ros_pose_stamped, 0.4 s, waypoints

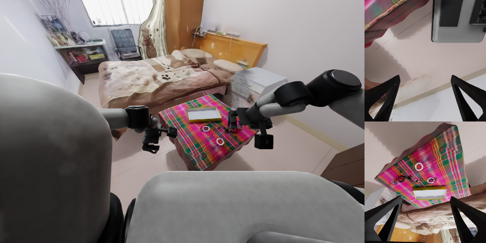R 337 -186 322, 28 2 -96, -1 100 1, 89. L 332 182 190, -4 -1 -100, -100 -1 4, 89. Base. Camera 68 57 642, 68 -1 -73, 0 -100 1
right_pose: {position: {x: 0.3366, y: -0.1858, z: 0.3221}, orientation: {x: -0.005, y: 0.990, z: 0.007, w: 0.142}}
right_gripper: {position: 0.0890}
left_pose: {position: {x: 0.3324, y: 0.1815, z: 0.1896}, orientation: {x: 0.712, y: -0.702, z: -0.013, w: 0.018}}
left_gripper: {position: 0.0894}
base: {forward: 0.0000, left: 0.0000, turn_left: 0.000}

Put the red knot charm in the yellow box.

left_gripper: {position: 0.0892}
base: {forward: 0.0137, left: -0.0142, turn_left: 0.024}
